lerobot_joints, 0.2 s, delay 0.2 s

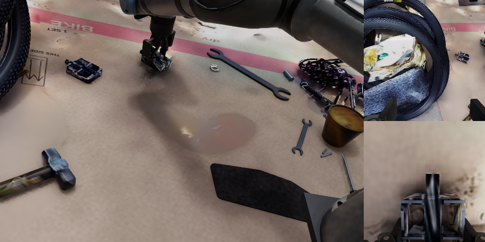R joints -61 -183 -24 -65 90 -27, 822 -76 30, 0 0 -100, 83 -56 0, 69. L joints -46 -53 -110 -86 72 41, 368 441 749, 48 -1 -88, -1 -100 0, 87. Camera -237 -61 708, 75 -11 -66, 3 -98 20
{"right_j1.pos": -60.6, "right_j2.pos": -183.1, "right_j3.pos": -24.0, "right_j4.pos": -64.8, "right_j5.pos": 90.0, "right_j6.pos": -27.0, "right_grip.pos": 79, "left_j1.pos": -45.8, "left_j2.pos": -52.8, "left_j3.pos": -110.4, "left_j4.pos": -86.4, "left_j5.pos": 71.9, "left_j6.pos": 41.5, "left_grip.pos": 100}

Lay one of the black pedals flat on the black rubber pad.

{"right_j1.pos": -60.6, "right_j2.pos": -176.8, "right_j3.pos": -33.4, "right_j4.pos": -61.5, "right_j5.pos": 90.4, "right_j6.pos": -23.8, "right_grip.pos": 33, "left_j1.pos": -45.8, "left_j2.pos": -52.8, "left_j3.pos": -110.4, "left_j4.pos": -86.4, "left_j5.pos": 71.9, "left_j6.pos": 41.5, "left_grip.pos": 100}
